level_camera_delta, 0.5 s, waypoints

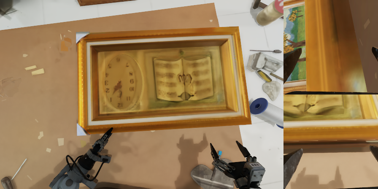R 321 529 -142, -5 70 72, 100 0 8, 101. L -122 620 -101, 60 17 78, -10 98 -14, 101. Camera 701, 1 100 8, 100 -1 0

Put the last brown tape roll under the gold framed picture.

R500500500 L477500468500500500501
